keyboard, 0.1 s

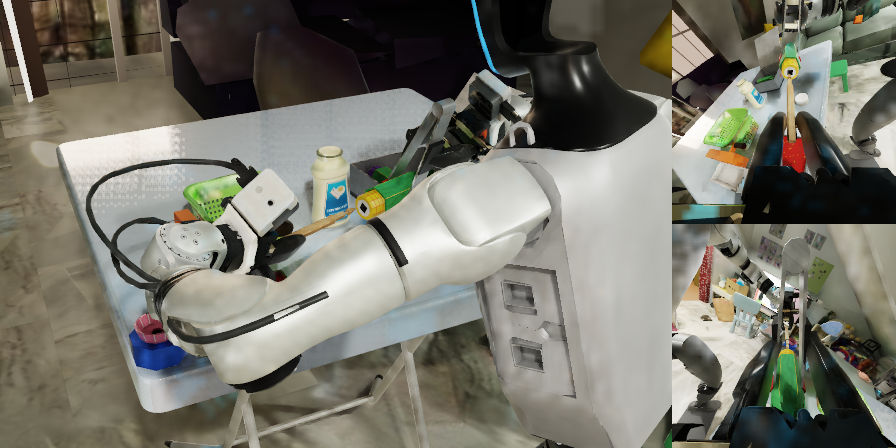R 106 375 851, -74 -1 -67, -61 -41 67, 34. L -49 427 744, 58 31 75, 62 42 -66, 9. Camera 571, 0 48 87, 100 0 0

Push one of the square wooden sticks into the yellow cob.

R> x34 L> d2 r1 w2 x9
